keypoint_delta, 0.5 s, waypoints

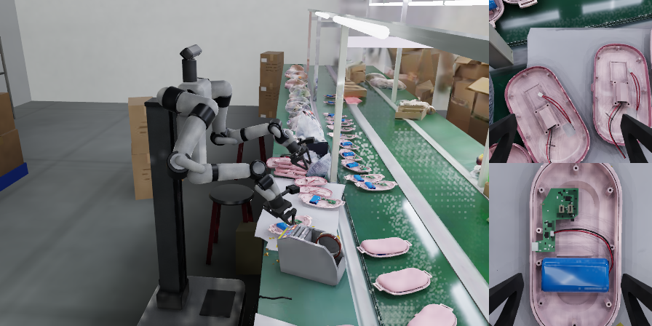R 156 787 1511, 36 90 26, 59 1 -81, 84. L 308 726 1966, 63 74 -21, -32 0 -95, 89. Base. Camera 842, 0 34 94, 100 0 0

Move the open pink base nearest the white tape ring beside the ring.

R500507496498501501501500492 B500500500
